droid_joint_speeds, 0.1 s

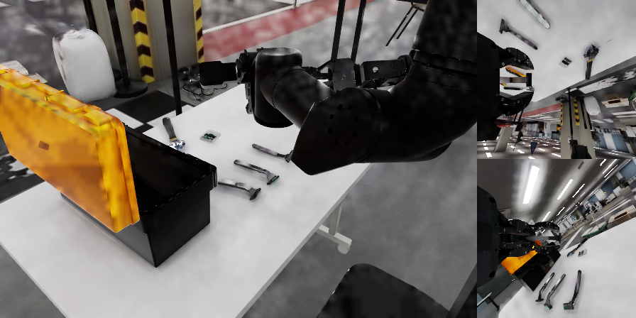R joints 21 -22 21 -103 -134 19 4, 370 -27 208, 77 63 -10, -45 43 -79, 15. L joints -6 16 -29 -97 104 15 38, 467 -22 159, 56 -55 -62, 44 -43 79, 59. Camera -36 663 544, 51 -65 -57, -79 -62 0

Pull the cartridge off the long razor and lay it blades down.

[-0.02, -0.02, 0.01, 0.01, -0.02, 0.01, 0.01, 1.00, 0.01, -0.01, -0.01, 0.00, -0.02, -0.03, -0.01, 0.82]
